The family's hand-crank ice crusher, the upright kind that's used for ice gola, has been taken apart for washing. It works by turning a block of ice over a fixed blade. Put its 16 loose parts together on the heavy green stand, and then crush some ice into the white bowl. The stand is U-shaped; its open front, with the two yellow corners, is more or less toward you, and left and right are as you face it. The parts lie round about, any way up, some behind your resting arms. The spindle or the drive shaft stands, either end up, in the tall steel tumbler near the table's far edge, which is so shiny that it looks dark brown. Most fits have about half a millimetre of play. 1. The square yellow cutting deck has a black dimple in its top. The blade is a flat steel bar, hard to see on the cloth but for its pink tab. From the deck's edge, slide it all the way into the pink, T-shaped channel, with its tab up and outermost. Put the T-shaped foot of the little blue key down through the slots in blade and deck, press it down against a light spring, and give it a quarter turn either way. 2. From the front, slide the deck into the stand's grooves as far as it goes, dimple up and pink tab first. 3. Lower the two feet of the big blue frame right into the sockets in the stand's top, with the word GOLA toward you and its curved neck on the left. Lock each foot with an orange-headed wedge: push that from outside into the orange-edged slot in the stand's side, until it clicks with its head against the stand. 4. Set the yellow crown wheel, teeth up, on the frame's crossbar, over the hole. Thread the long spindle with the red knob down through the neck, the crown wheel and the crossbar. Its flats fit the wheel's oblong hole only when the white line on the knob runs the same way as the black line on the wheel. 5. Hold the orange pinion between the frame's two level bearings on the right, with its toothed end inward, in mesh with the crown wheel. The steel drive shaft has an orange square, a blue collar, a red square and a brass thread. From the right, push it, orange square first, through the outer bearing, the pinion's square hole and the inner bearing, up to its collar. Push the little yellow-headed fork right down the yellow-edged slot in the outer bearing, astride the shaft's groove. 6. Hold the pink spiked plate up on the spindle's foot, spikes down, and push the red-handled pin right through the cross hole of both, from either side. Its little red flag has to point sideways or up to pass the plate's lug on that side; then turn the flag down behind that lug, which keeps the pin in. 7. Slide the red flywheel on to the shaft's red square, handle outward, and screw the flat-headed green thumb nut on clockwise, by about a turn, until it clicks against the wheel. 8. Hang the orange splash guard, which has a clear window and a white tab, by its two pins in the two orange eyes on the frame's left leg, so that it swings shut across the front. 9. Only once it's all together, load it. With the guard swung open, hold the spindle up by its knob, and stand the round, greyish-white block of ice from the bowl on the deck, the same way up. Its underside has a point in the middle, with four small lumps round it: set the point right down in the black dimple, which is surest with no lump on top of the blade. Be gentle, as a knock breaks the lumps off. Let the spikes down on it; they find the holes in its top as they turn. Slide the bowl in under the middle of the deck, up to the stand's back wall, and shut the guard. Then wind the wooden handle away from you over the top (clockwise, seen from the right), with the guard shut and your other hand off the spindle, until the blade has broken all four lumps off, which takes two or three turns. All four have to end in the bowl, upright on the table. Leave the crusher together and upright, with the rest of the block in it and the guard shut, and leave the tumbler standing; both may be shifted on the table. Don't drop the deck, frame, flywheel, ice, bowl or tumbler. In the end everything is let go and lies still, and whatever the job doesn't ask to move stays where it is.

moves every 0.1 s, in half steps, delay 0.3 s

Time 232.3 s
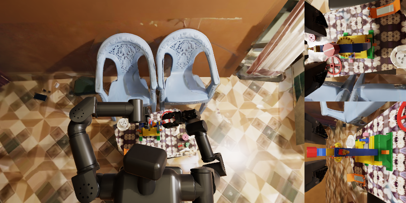C565 R515785343420560499502500400034e583756260 L490775342517598509502491600056e414681316

R569548479496516488516
R584566474496520483515
R590574470496520483508
R593582469494522482500
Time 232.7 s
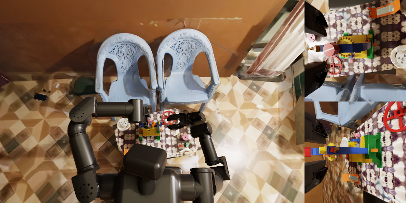C565 R525789341423564503495499400041e587755254 L490775342517598509502491600056e414681316

R592586471494522482500
R586592470494522482500e496502451
R583596471494522482500e488506456
R576598473493522484513
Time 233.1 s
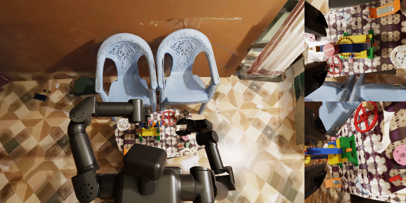C565 R542804336433573512480498402052e591753243 L490775342517598509502491600056e414681316

R578600474494522482513
R566588475495520485519
R556576475495516487513
R541554484497512490512
